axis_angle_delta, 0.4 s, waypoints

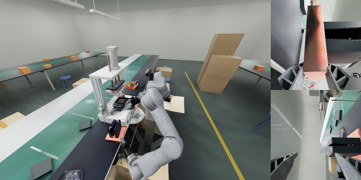R 239 107 274, 47 88 0, 0 0 -100, 66. L 204 316 94, 77 -64 0, 0 0 100, 29. Camera -40 693 857, 26 -81 -52, -95 -30 0

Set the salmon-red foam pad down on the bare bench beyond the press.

right position: -0.1 -0.2 0.3; rotation: 0.32 0.27 -0.91 0.8; gripper: 6.6
left position: 0.1 0.4 -2.2; rotation: 0.69 -0.33 0.64 0.2; gripper: 1.9
